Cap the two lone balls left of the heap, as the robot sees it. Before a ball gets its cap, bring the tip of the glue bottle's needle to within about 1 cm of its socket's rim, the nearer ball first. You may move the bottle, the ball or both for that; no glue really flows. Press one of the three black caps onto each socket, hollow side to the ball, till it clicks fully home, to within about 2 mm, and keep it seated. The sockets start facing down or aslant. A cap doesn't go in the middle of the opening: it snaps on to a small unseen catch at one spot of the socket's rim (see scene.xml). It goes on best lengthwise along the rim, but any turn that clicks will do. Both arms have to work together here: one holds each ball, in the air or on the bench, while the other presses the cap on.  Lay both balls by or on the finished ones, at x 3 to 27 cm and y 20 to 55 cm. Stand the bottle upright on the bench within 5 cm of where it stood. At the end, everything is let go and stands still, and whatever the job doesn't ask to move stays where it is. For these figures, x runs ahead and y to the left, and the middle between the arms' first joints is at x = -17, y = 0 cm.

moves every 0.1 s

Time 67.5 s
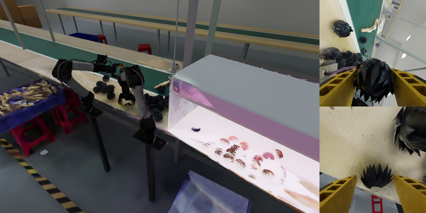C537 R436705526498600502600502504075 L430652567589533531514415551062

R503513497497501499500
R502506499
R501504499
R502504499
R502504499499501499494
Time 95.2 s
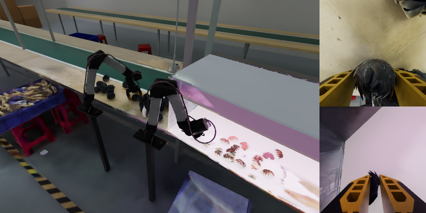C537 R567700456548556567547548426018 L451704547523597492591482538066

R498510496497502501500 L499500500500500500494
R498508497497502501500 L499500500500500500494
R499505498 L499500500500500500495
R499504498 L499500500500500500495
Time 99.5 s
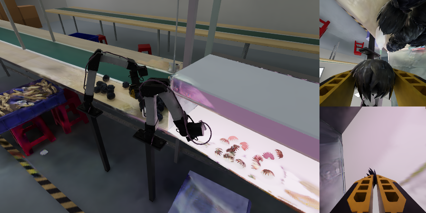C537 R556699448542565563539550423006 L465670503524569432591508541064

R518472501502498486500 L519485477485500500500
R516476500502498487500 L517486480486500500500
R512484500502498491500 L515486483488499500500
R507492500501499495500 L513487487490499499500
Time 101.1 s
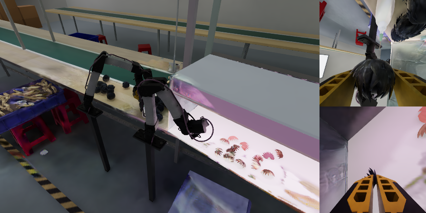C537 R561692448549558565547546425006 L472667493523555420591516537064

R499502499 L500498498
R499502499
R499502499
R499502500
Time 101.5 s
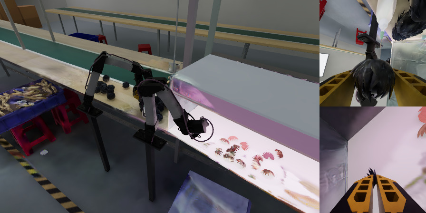C537 R561692448549558565547546425006 L473667493523554419591517537064

R499502500
R499502500
L501502499500500500490
L501503497
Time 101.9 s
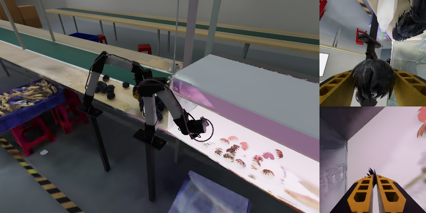C537 R561692448549558565546546424006 L472667493522554419591518537063

L503505496499499499490
L504508496
L502510498
L501511500
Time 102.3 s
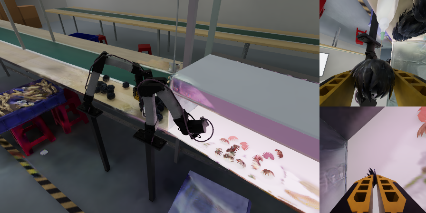C537 R561692448549558565546546424005 L473668492523553419591518537063

L500510502
L499509503
L498508504
L497507506
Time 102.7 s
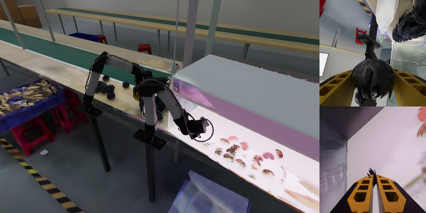C537 R561693448549558565546546424005 L473669492523553419591518537063

L496506506
L496506506
L495506506
L495506507
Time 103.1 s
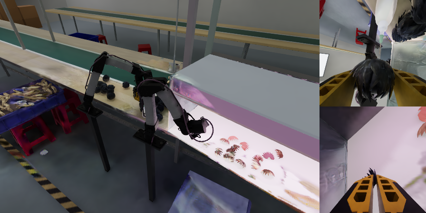C537 R561693448549558565546546424005 L473669492523553419592516537063

L495506506
L496506505
L496506504
L496506504
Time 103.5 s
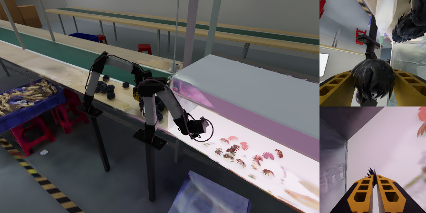C537 R561693448549558565546546424005 L473670493523553418591517537063

L497505503
L499503502
hold
hold
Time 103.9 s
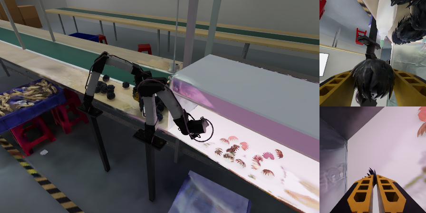C537 R561693448549558565546546424005 L472671493523553418591517537063

hold
R498495493499503499500 L500497500
R497490486497505497500 L500494501
R494479470493511494500 L497486503
R493467458490515490500 L494479506501500499490
R489460448486518488500 L489477514506501495490
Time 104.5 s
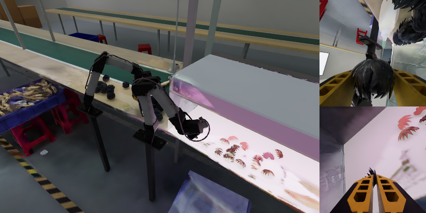C537 R559686438560558554538539416005 L471670494522553418591519537063

R484460446485519489500 L485476520511502491490
R479461448484519490500 L480481527517503486490
R477460450484519491500 L477487532522504484490
R479453456482518490500 L474496534525505484490
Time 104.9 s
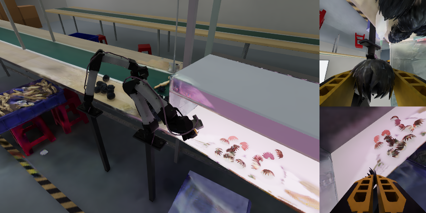C537 R553674420577557529519522404005 L465667502527559424593505537063

R482445460481517490500 L475502536527506484490
R488434469479514489500 L476504538528507484490
R492428476479512489500 L478503539529507483490
R493426484478511490500 L480501541530508483490
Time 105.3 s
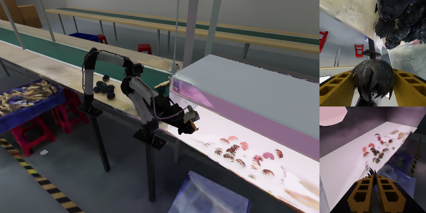C537 R549655411586550506506501400005 L457669512532570436594487532062

R492425487479511490500 L481500542531508483490
R489424490479512490500 L482499543531508483490
R487423493479513489500 L482499543531508483490
R485422497480512488500 L482498544532508484490
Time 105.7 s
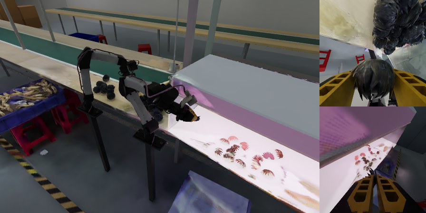C537 R547633409591540487494480402005 L450670523538579451592469522062

R483422499480512488500 L483497544532508484490
R482420500479511487500 L483495545533508485490
R481421502479511486500 L484494545533508485490
R483421509479508484500 L484493545534509486490
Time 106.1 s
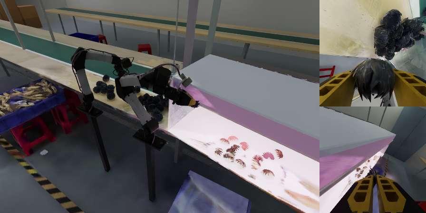C537 R542611410593525473483463408005 L442671534545583468589455508062

R485420514479505482500 L485493545534509486490
R491424523481499481500 L485491545534508487490
R496426527483495479500 L485490546535508487490
R500437536485490480500 L486487546535508487490
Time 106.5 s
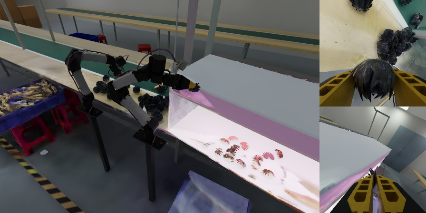C537 R542594420598509480486453413005 L435671544552584485584446491062

R502446540488487480500 L486486546536508488490
R500458543490485483500 L487484545536507489490
R497464543492484484500 L487483544537507489490
R492470545492483485500 L487481544537507490490
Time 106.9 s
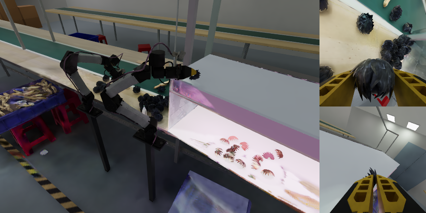C537 R545588436600500502502447415005 L430671553558581500579443475062

R488473548493481485500 L487479544538507490490
R482476549492479485500 L487477544538506491490
R477475548493479485500 L487476542539506491490
R471476547493478484500 L487473541539506492490
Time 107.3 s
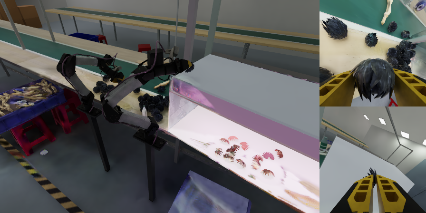C537 R540586459592495538527438426005 L422670564564574520573449455062

R468477548493476484500 L488471539539507492490
R467484546492477484500 L488468538539507492490
R467489545492477485500 L487467536539507493490
R468498546491478486500 L487466534540507494490
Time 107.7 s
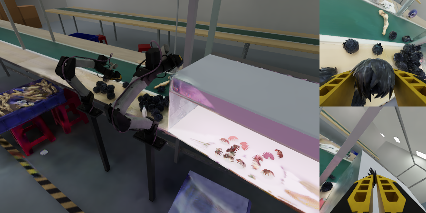C537 R529588479574494567543427447005 L415668572568564535569459441062

R470504546491480487500 L487464532541507494490
R472510547492481488500 L487463530540506495490
R473514548492482488500 L487461528539506496490
R472515547493484487500 L491462524535505497490
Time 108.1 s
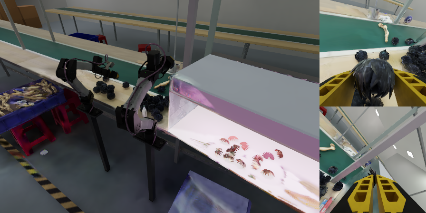C537 R519596494555501583549418469005 L410666578571553546566472431062

R470513546495484487500 L494464519530505498490
R468512543497485486500 L499469513524504498490
R468511541499486486500 L501472510519502498490
R465512539500486486500 L502475508516501499490
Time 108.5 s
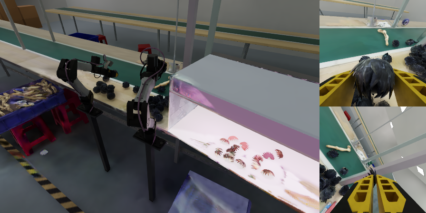C537 R507610510536511593545411493005 L408663580574545551563481425062

R464511538501486486500 L501476508514500499490
R463512535502486487500 L501477508513500499490
R463513534503487487500 L501478507512500499490
R461515532504486487500 L500480507510500499490
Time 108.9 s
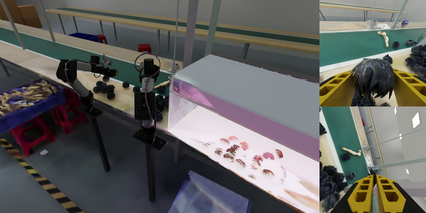C537 R493627525518521596533407514005 L408660581574541553562486423062

R459515531504486488500 L500485506508499499490
R458514529505486488500 L500491505505499499490
R457514529506486489500 L500494503
R456517526506485489500 L500498502
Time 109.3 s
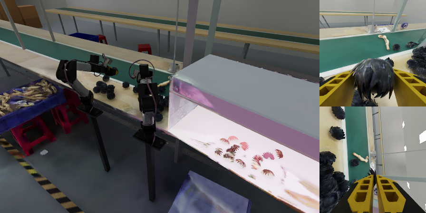C537 R479642534505527596519405526005 L408657582575537555562490422062

R455518524506485489500
R454519521507484489500
R453520520508483489500
R453522517508483489500
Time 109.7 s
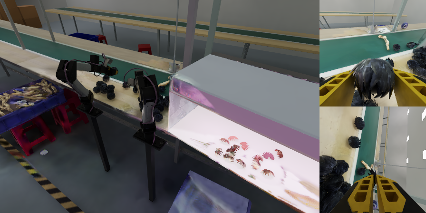C537 R465659539492534594502406534005 L408656582575537555562490422062

R452522516508483490500
R451522514508483490500
R451523513509483491500
R453526511509483491500
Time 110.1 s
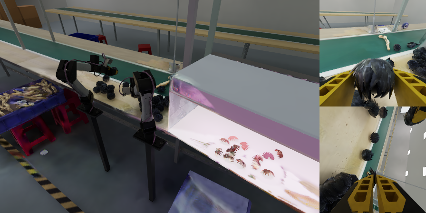C537 R450676541480540589484409537005 L408657583574537556563490423062

R455528510508483491500
R459528509508485492500
R462526510509486494500
R469517510511489497500
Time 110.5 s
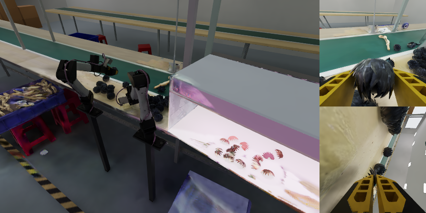C537 R440696540471548583467414538005 L408657583574537556563490423062

R475507512512492499500
R482493511513495502500
R485495508510497503500
R488496504507498503500
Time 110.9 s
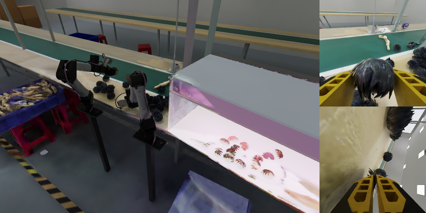C537 R436699542468542585465411531005 L408657583574537556563490423062

R489498501505498502500
R490499500504499502500
R491500499503498502500
R492499499502498502500
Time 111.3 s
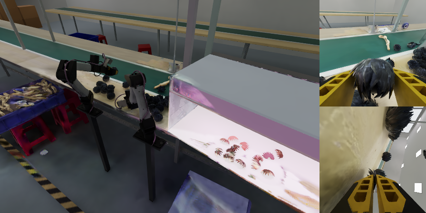C537 R435699542468539586466410528005 L408657583574537556563490423062

R492499499
R492499498
R492499498
R492499498
R493499499
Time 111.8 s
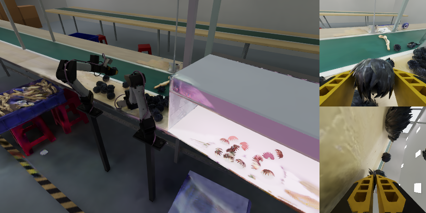C537 R434699542467539586466410528005 L408657583574537556563490423062

R495499499
R497498500
R498498500
R499498501
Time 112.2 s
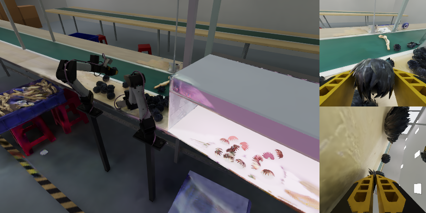C537 R433699541466539586466410527005 L408657583574537556563490423062

R500498501
R501498502
R501498502
R501498502
R501498502
R501498502
R501498501
R501499501500501499515
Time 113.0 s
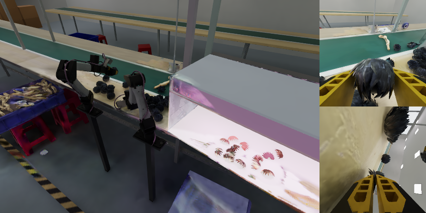C537 R433699541465539585466410527007 L408657583574537556563490423062

R501499500499501499515
R501500498497501498510
R501500496496501498500
R500498494495501497500
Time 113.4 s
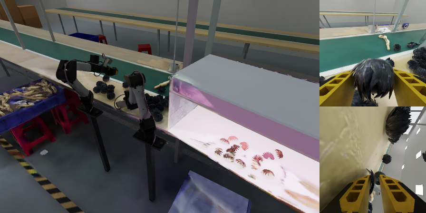C537 R433700541466541585466411529019 L408657583574537556563490423062

R500498492493501496500
R500499490492501496500
R502499490492501495500
R502499491492501495500
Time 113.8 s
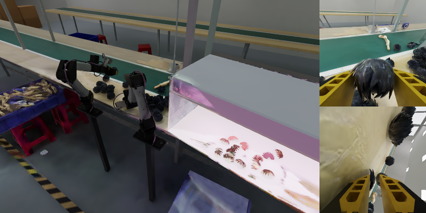C537 R432701538466548581463414536019 L408657583574537556563490423062

R502498492492501495500
R502498492491501495500
R502498492491501495500
R502498492491502495500
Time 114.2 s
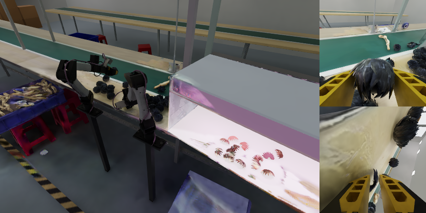C537 R433702535468557576460419543019 L408657583574537556563490423062

R502497492491502495500
R502497491491501495506
R503496490491502495506
R503496489491502495500
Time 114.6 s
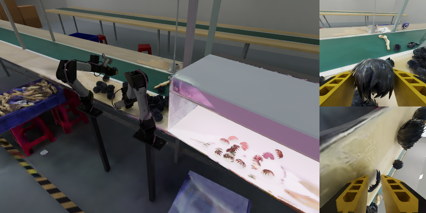C537 R432702533470563571457424550025 L408657583574537556563490423062

R503497488490501494500
R503496487489501494500
R503495487489501494500
R504493486489503495500
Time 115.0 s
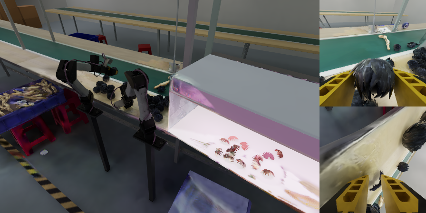C537 R432703529473573563454433558025 L408657583574537556563490423062

R505492486489505496500
R508489489490510500500
R510485492491515503500
R511483496492520506500
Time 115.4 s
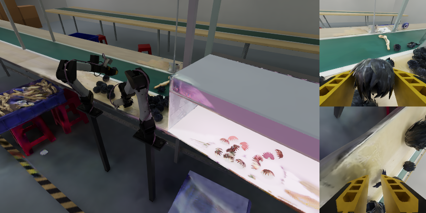C537 R432702527476578558459438567025 L408657583574537556563490423062

R511482499493523508500
R510485502494525509500
R509487503494526510500
R509489504493527510500
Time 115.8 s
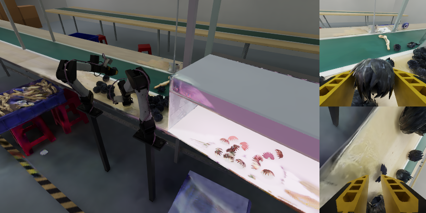C537 R434699528481580556481441578025 L408657583574537556563490423062

R508491504493527510500
R508494504493527509505
R509499502492527508505
R510502501491528507511
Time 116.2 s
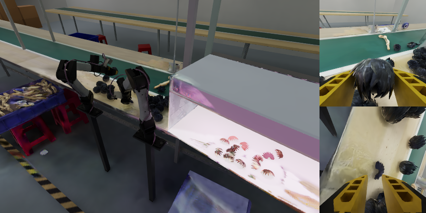C537 R434696530486582556512445583031 L408657583574537556563490423062

R510503500491528507508
R510501500491528508510
R509501499491527508506
R509501498492527507510
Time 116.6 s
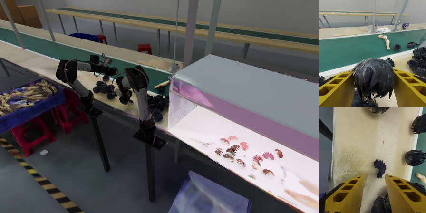C537 R435696531490585552538455581044 L408657583574537556563490423062

R509501498492527507507
R509501497492528507512
R509501497492528507508
R508501498492528507511
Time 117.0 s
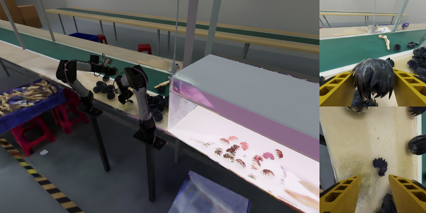C537 R435696532494588548562466571058 L408657583574537556563490423062

R508502497492528506507
R508502497492528506512
R508502497492528506508
R508502497493528505510
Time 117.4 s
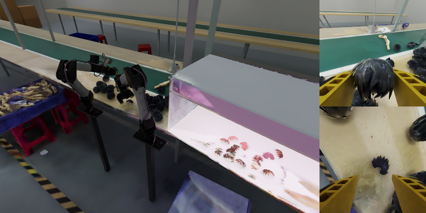C537 R434696532497591542581477554072 L408657583574537556563490423062

R508502497493528505506
R508502496493528505508
R508502495493528505505
R508501495493528506500
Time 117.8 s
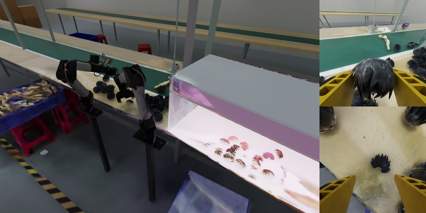C537 R434697532500592538593485535081 L408657583574537556563490423062

R507501495493528506500
R507500495492528506500
R506500495492528505500
R506500494492527505500
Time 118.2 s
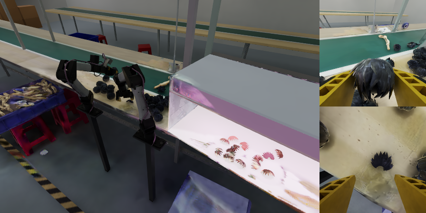C537 R433697532501594533599495510081 L408657583574537556563490423062

R507500493492526504500
R509500493493522503500
R509500494494518501500
R510500495496512499500
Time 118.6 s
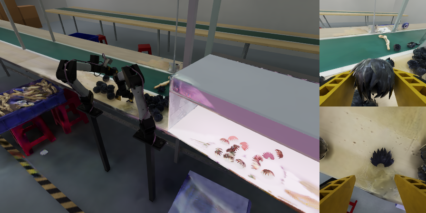C537 R432697532501596528599502488081 L408657583574537556563490423062

R510500496497507498500
R510500496497503497500
R510500497497502497500
R510500497498501496500
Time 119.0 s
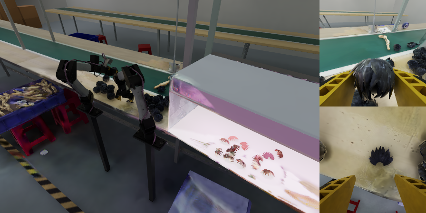C537 R433697531502597526598502483081 L408657583574537556563490423062

R508500498498501497500
R505500499
R504499500
R503500501
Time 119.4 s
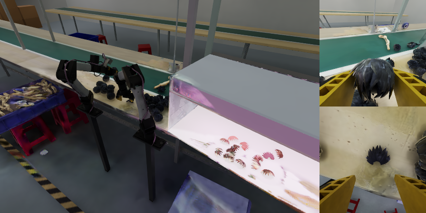C537 R434697530504597524598501482081 L408657583574537556563490423062

R502500501
hold
hold
hold
